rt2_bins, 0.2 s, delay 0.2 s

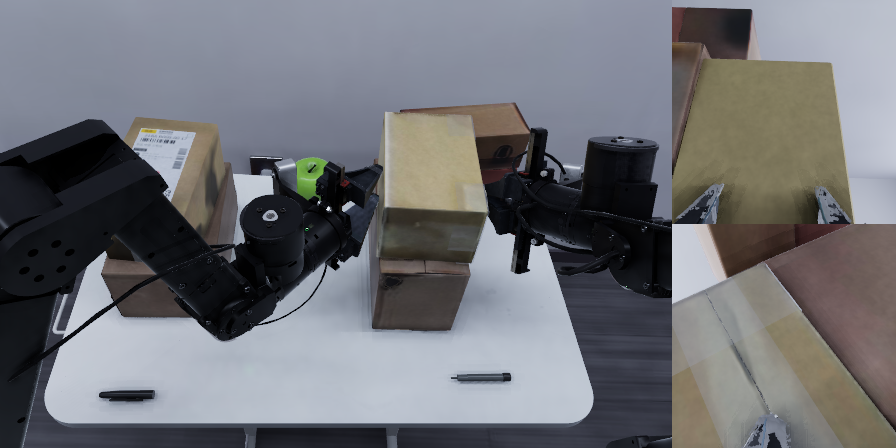R 361 -203 198, 72 53 -44, -54 3 -84, 0. L 369 -71 194, 76 -65 -2, 1 -2 100, 45. Camera -120 -4 698, 65 -3 -76, -2 -100 2

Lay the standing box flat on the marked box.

0 128 128 128 128 128 127 255 128 128 128 128 128 128 126
